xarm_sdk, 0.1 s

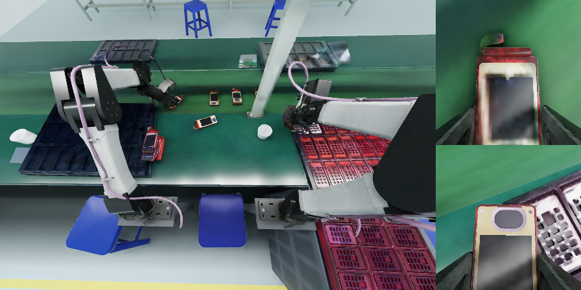R 381 -346 78, 53 -24 -81, -38 -92 2, 54. L 536 255 21, 36 -39 -85, -65 -76 7, 54. Camera 22 -20 558, 41 3 -91, 2 -100 -2
right.set_servo_cartesian([381.1, -345.5, 78.5, 178.7, -35.6, -21.9])
right.set_gripper_position(512)
left.set_servo_cartesian([536.0, 255.4, 21.0, 175.4, -31.6, -38.3])
left.set_gripper_position(508)

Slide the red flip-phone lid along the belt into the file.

right.set_servo_cartesian([367.6, -318.3, 97.8, 180.0, -38.9, -11.9])
right.set_gripper_position(363)
left.set_servo_cartesian([550.5, 259.7, 46.1, 178.5, -34.0, -33.5])
left.set_gripper_position(363)
